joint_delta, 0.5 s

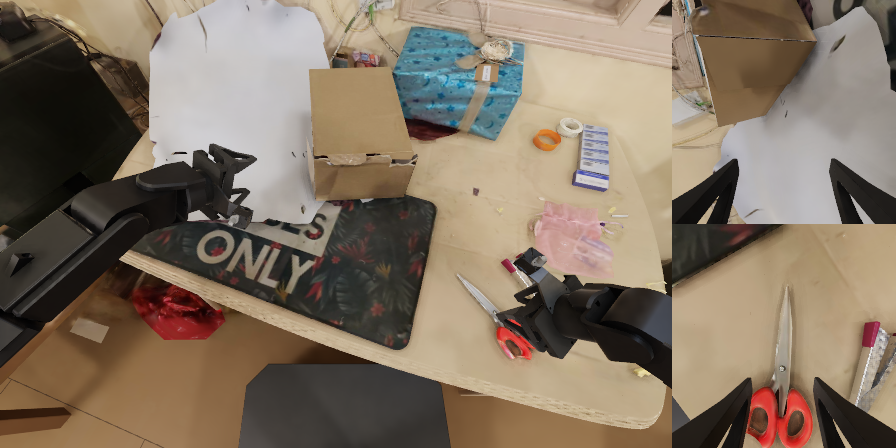R joints 20 57 22 -122 -38 0 51, 340 -264 60, 33 26 -91, 64 -77 1, 47. L joints 19 -44 -36 101 -48 -30 7, 570 192 115, 67 -54 -51, -39 33 -86, 69. Torso joints 58. Base. Camera 218 27 552, 49 0 -87, 0 -100 0

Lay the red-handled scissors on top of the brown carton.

R497473517526527499488501 L500500500500500500500501 B500500500
